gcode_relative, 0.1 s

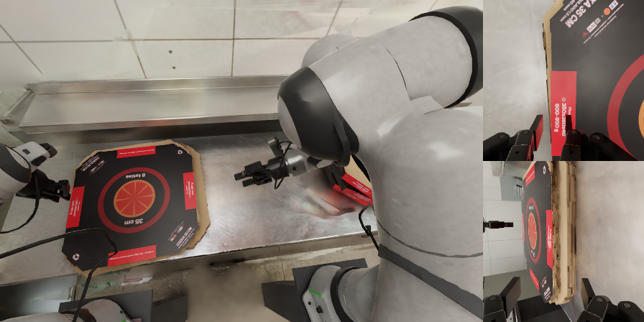R 373 -97 110, -6 90 -43, 0 -43 -90, 70. L 376 487 105, -1 -5 -100, 5 -100 5, 30. Camera 71 -8 833, 46 -12 -88, -13 -99 7

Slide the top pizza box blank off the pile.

T1 G91 G1 X0.1 Y-0.1 Z0.6 A0.0 B0.0 C-0.2 S70.3
